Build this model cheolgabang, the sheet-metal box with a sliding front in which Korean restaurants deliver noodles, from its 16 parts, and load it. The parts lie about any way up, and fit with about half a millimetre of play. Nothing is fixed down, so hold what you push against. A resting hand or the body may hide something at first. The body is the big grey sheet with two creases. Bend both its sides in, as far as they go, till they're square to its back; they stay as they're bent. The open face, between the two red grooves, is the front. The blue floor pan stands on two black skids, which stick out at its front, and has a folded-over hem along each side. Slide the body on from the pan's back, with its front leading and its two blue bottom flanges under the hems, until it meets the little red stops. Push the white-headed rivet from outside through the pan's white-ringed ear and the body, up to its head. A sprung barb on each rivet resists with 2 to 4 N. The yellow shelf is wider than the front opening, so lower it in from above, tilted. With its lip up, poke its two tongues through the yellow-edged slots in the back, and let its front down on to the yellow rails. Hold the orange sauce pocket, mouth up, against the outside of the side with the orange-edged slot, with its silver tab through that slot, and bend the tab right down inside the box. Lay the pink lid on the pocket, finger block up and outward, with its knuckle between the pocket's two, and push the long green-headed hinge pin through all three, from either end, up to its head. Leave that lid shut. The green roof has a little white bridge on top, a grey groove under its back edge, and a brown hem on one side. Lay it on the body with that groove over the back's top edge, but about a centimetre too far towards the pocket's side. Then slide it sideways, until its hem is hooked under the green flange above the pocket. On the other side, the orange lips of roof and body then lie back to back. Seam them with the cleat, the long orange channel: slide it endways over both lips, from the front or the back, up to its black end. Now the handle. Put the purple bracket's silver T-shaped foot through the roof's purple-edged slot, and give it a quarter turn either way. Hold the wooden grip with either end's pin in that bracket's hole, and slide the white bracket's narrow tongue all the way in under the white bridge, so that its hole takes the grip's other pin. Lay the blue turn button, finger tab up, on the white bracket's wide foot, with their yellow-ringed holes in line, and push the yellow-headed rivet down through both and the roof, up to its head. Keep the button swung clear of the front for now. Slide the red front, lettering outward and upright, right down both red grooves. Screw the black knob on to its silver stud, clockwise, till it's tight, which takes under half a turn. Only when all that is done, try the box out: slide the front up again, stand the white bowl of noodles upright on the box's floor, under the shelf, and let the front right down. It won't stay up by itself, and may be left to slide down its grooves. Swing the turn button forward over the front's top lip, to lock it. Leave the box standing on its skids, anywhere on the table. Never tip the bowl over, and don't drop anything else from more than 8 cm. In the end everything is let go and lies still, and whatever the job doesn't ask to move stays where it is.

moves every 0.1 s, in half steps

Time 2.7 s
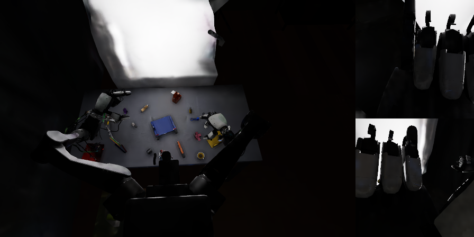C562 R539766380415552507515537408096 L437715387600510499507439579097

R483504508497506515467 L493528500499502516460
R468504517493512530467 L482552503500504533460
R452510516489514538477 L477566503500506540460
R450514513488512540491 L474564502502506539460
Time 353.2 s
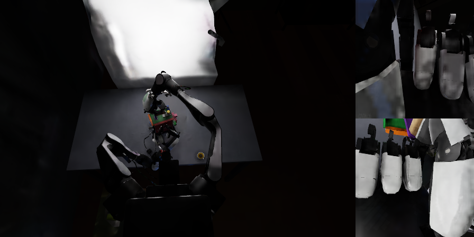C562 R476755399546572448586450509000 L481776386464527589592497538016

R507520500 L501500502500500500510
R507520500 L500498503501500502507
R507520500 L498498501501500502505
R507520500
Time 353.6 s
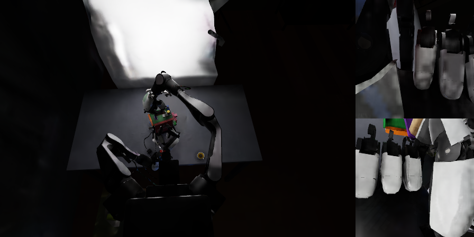C562 R476755399546572448586450509000 L481776386464527590593497538020

R507520500
R507520500 L502500496
R507520500 L504498492
R507520500 L516500468
R507520500 L524502446
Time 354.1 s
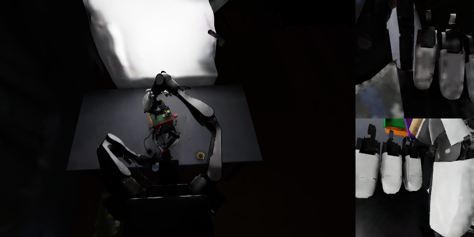C562 R476755399546572448586450509000 L481776384462524589592498539020

R507520500 L549484468
R507520500 L567460502495502496500
R507520500 L576454517496504498526
R507520500 L575464513493508500526
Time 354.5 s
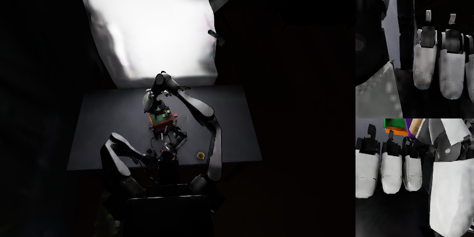C562 R476755399546572448586450509000 L493769383464526590593498538030

R507520500 L575478506490510503520
R507520500 L575480496487516510512
R507520500 L576476490485520514508
R507520500 L564480489486520511506
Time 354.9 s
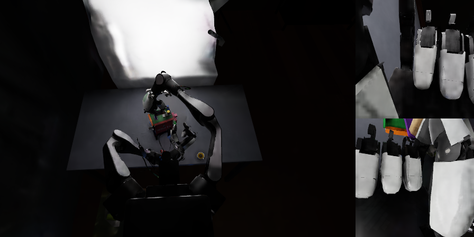C562 R476755399546572448586450509000 L507765383471530591596508528041

R507520500 L546476495485522514505
R507520500 L534472499484526522500
R507520500 L508472501484528525500
R507520500 L487476503484526525500
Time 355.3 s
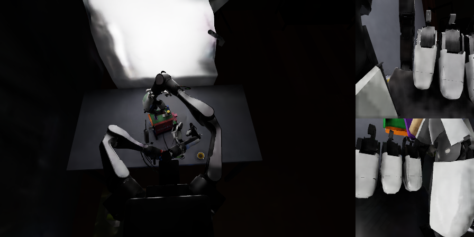C562 R476755399546572448586450509000 L514760382482535592597522511042

R507520500 L463486498484526525500
R507520500 L450496493480526523500
R507520500 L439504483479528521500
R507520500 L433510478479526519500
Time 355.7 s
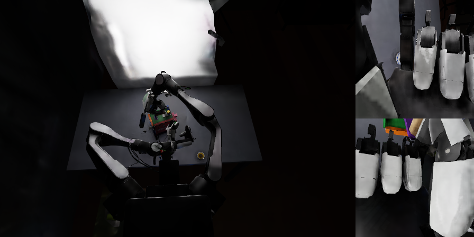C562 R476755399546572448586450509000 L507759378496545589591538485042

R507520500 L431518469478526514500
R507520500 L429524463476526511500
R507520500 L450516478485516507500
R507520500 L450520478484516502500
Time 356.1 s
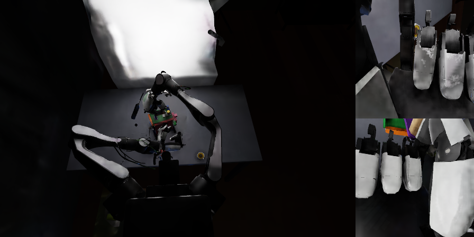C562 R476755399546572448586450509000 L497763372507556582584541465042

R507520500 L449526466480522500500
R507520500 L455524474482514499500
R507520500 L447528477478512494500
R507520500 L445530474480520490500
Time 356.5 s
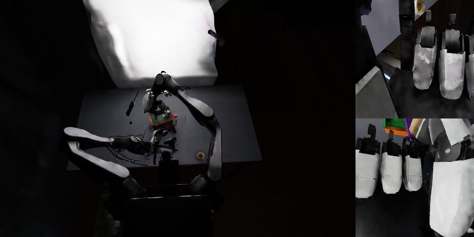C562 R476755399546572448586450509000 L491766366519563575580535451042

R507520500 L453526475482516493500
R507520500 L448526484487514490500
R507520500 L444530480488518484500
R507520500 L443536478483514485500
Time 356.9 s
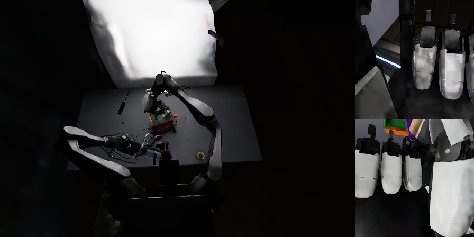C562 R476755399546572448586450509000 L480773361535569564574522436042

R507520500 L439534483488510484500
R507520500 L438534482489510483500
R507520500 L437538480488510484500
R507520500 L456528486490508487500
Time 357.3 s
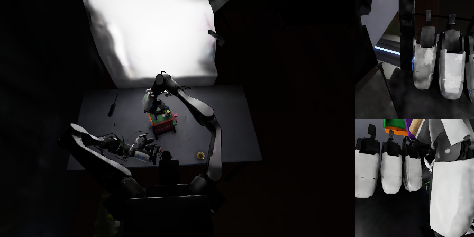C562 R476755399546572448586450509000 L468779358546568557571511431042

R507520500 L466522485494504489500
R507520500 L472518486497504490500
R507520500 L471518485494504492500
R507520500 L476516488495502494500
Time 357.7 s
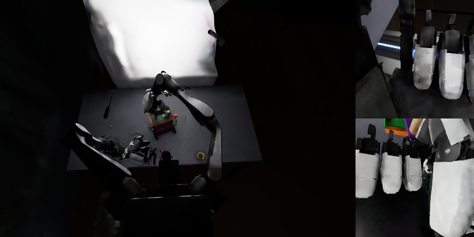C562 R476755399546572448586450509000 L462782356551566555570505429042

R507520500 L481512492498502494500
R507520500 L486510491498502494500
R507520500 L488508491
R507520500 L488508491498502497500
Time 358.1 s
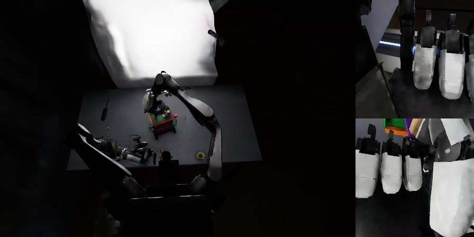C562 R476755399546572448586450509000 L459784355554565554569503428042

R507520500 L490506493
R507520500 L488508494498502497500
R507520500 L494504495
R507520500 L498502497
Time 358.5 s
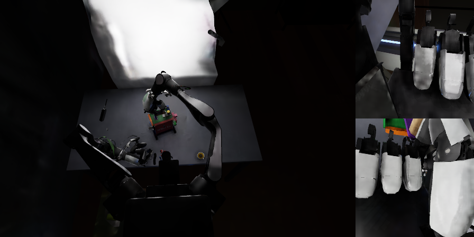C562 R476755399546572448586450509000 L457785354555565553569501427042

R507520500
R507520500
R507520500
R507520500
R507520500
R507520500
R507520500
R507520500 L500522500
R507520500 L500538500
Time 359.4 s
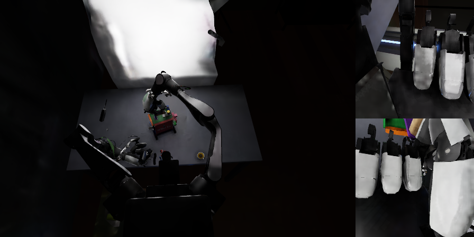C562 R476755399546572448586450509000 L457787354556564553569500427042

R507520500 L502546499
R507520500 L503528498
R507520500 L503522498
R507520500 L502520499
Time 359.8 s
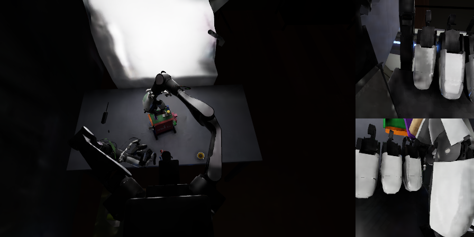C562 R476755399546572448586450509000 L457793354555565553569501427042

R507520500 L500520500
R507520500 L502518499
R507520500 L502516499
R507520500 L500516500
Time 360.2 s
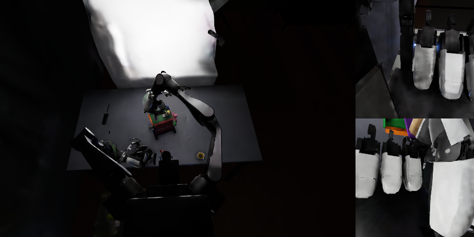C562 R476755399546572448586450509000 L457796354555565553569501427042

R507520500 L500516500
R507520500 L502512499
R507520500 L502506499500500497492
R507520500 L503504500499500498492
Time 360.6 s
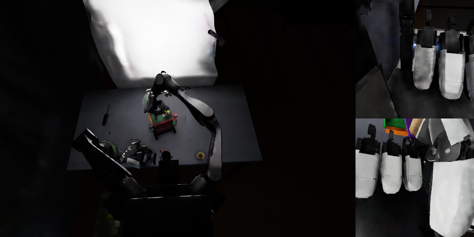C562 R476755399546572448586450509000 L457797354556564553568500427042

R507520500 L502506499500500500480
R507520500 L502506499500500500482
R507520500 L502504499498500501467
R507520500 L500504500498500501476
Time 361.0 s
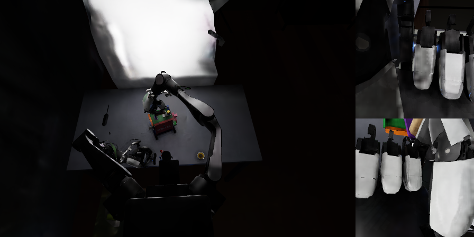C562 R476755399546572448586450509000 L457798354556563553569500427023

R507520500 L500502500498500501481
R507520500 L500502500498500501481
R507520500 L502502499500500500481
R507520500
